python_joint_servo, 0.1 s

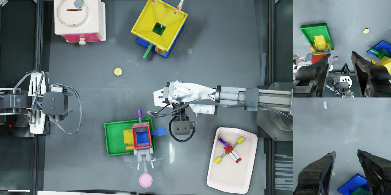R joints -7 15 8 -1 76 -101, 51 -96 93, -1 -18 -98, -10 98 -18, 35. L joints 4 -43 44 -1 61 4, 19 235 222, 1 -49 -87, 100 1 1, 36. Camera 6 -4 876, 5 3 -100, 1 -100 -3
right.servo_j([-0.117, 0.267, 0.146, -0.012, 1.320, -1.762])
right.gripper.move(0.035)
left.servo_j([0.078, -0.756, 0.762, -0.010, 1.056, 0.062])
left.gripper.move(0.036)

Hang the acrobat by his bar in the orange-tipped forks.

right.servo_j([-0.094, 0.216, 0.246, 0.075, 1.311, -1.875])
left.gripper.move(0.037)
